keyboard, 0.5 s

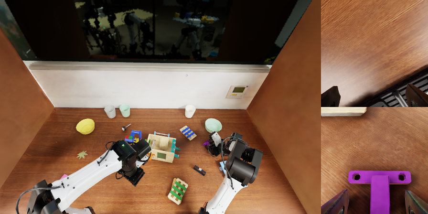R 353 872 481, -42 72 56, 80 0 60, 52. L -114 723 228, 0 100 -2, 83 -1 -56, 64. Camera 886, 2 73 69, 100 -3 0

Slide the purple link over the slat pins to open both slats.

R> f2 x40
